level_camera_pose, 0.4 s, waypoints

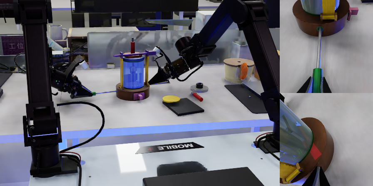R 42 403 1198, -87 50 -1, 24 43 87, 0. L -171 412 1107, 80 50 31, 36 1 -93, 12. Camera 437, 0 35 94, 100 -1 0
R511601550413550499524543587000 L457603527580550531536501407012

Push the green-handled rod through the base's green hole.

L460603528580550531536501407000
